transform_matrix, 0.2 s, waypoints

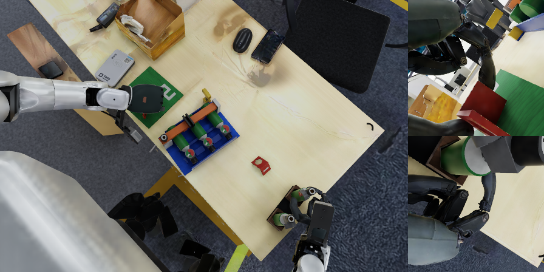R 430 -203 75, 27 91 -31, 96 -28 2, 33, tips 23 102 129, 3 147 140, -23 94 76, -48 99 82, -69 120 74. L 350 340 29, 40 26 -88, -55 84 0, 35, tips 20 -63 79, 10 -141 140, -18 -102 65, -33 -120 76, -54 -128 64. Camera 180 -41 901, 23 20 -95, 66 -75 0
right matrix: 0.074 0.959 0.273 0.430 0.306 -0.282 0.909 -0.203 0.949 0.016 -0.314 0.075; gripper: 0.033; thumb: 0.023 0.102 0.129; index: 0.003 0.147 0.140; middle: -0.023 0.094 0.076; ring: -0.048 0.099 0.082; little: -0.069 0.120 0.074
left matrix: -0.736 -0.546 0.401 0.350 -0.480 0.838 0.260 0.340 -0.478 -0.001 -0.878 0.029; gripper: 0.035; thumb: 0.020 -0.063 0.079; index: 0.010 -0.141 0.140; middle: -0.018 -0.102 0.065; ring: -0.033 -0.120 0.076; little: -0.054 -0.128 0.064

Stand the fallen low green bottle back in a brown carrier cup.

right matrix: 0.073 0.960 0.271 0.430 0.307 -0.280 0.910 -0.202 0.949 0.017 -0.316 0.074; gripper: 0.052; thumb: 0.023 0.097 0.130; index: 0.002 0.156 0.142
left matrix: -0.736 -0.545 0.402 0.350 -0.479 0.838 0.260 0.340 -0.479 -0.001 -0.878 0.029; gripper: 0.000; index: 0.010 -0.141 0.139
